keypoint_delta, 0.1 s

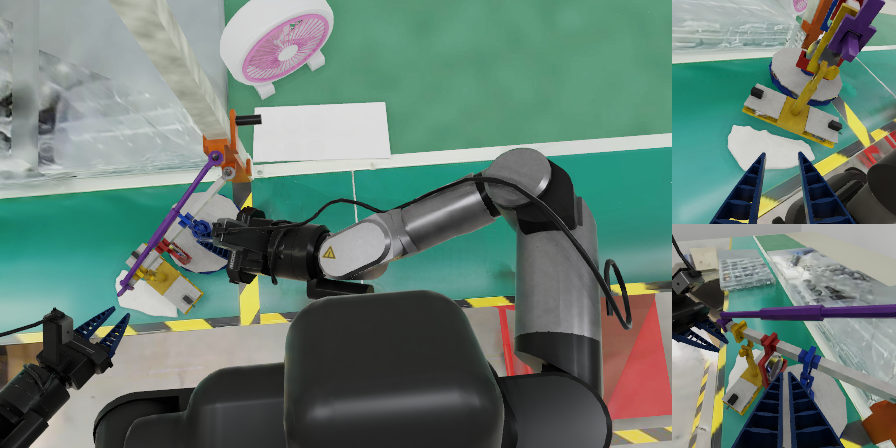R -219 943 133, -90 42 15, 16 0 99, 5. L -402 1055 8, 45 53 72, 89 -28 -35, 31. Camera 1147, 0 99 17, 100 0 0

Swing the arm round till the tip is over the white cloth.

R504499499501499505499499496 L500500500504499499496501502
